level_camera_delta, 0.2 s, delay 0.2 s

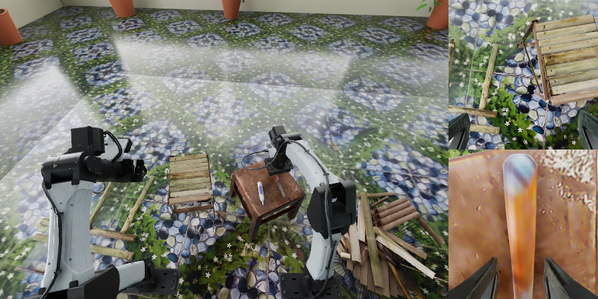R 203 735 444, -2 99 11, 98 0 22, 41. L -326 538 337, 2 87 50, 100 -1 -3, 98. Camera 1002, -2 79 62, 100 2 0

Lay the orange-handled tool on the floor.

R500500503505500501499
